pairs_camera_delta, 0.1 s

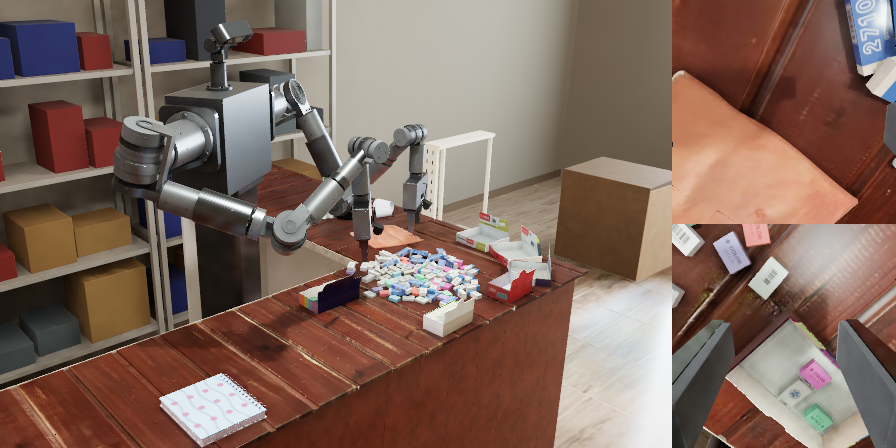R 79 81 1898, 7 93 36, -7 36 -93, 39. L 253 0 2270, 0 94 33, -35 31 -89, 80. Camera 858, 0 -94 -34

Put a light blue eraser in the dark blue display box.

R: position x=+14 y=+8 z=+4 rotation rx=+0.9 ry=-7.9 rz=-3.3 grip=-1 | L: position x=+0 y=-1 z=-2
